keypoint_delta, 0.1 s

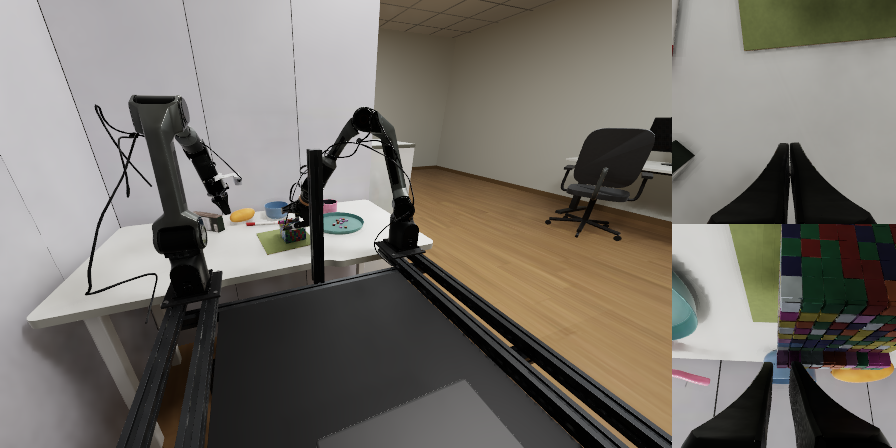R -146 358 927, -34 70 63, -88 1 -48, 11. L -390 308 842, 24 97 9, 42 -2 -91, 0. Camera 442, 0 39 92, 100 0 0

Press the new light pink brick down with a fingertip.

R503489495495500498503500502 L500500500
